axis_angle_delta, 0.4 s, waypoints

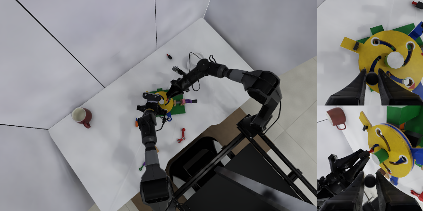R 382 -49 162, 9 84 -53, -41 -45 -79, 17. L 398 46 126, 33 -38 -86, -76 -65 0, 17. Camera 240 140 1022, 15 -12 -98, -63 -78 0

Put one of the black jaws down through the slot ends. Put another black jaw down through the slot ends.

right position: 0.0 0.0 0.0; rotation: -0.66 -0.65 0.38 0.1; gripper: 0.2
left position: 0.1 0.3 -1.4; rotation: 0.42 0.82 0.40 1.0; gripper: 0.2
